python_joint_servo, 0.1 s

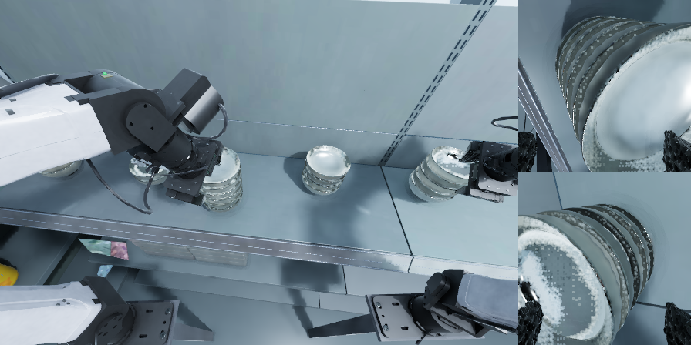R joints -34 72 55 -44 -6 77, 263 -469 146, 45 -19 -87, -82 29 -49, 80. L joints -38 76 66 -60 -5 -109, 241 141 170, 33 -15 -93, 88 -30 36, 80. Camera -35 44 527, 64 -3 -77, -3 -100 2
right.servo_j([-0.595, 1.255, 0.954, -0.765, -0.099, 1.336])
right.gripper.move(0.080)
left.servo_j([-0.671, 1.328, 1.158, -1.039, -0.090, -1.894])
left.gripper.move(0.080)

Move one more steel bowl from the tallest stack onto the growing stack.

right.servo_j([-0.592, 1.244, 0.944, -0.778, -0.113, 1.356])
left.servo_j([-0.674, 1.318, 1.144, -1.052, -0.111, -1.889])
